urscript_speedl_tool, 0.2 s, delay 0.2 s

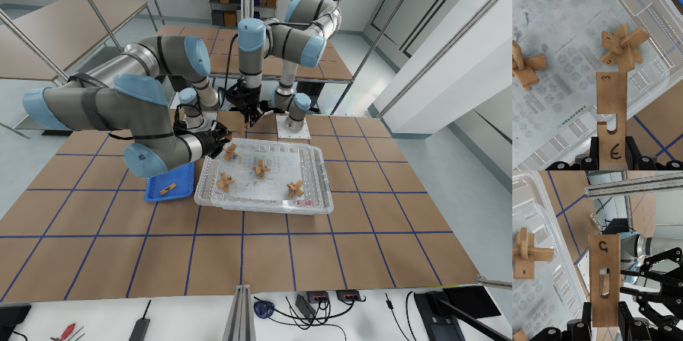R -85 423 389, 44 52 73, 24 -85 46, 28. L -2 455 509, 0 100 0, -76 0 65, 28. Camera 819, 5 87 50, 100 -6 0

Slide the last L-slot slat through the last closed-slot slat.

speedl(in_tool([0.000, -0.004, 0.008, 0.00, 0.00, 0.02]), a=5) # right
rq_move(255) # right
speedl(in_tool([0.002, 0.000, 0.001, 0.00, 0.00, 0.00]), a=5) # left
rq_move(255) # left
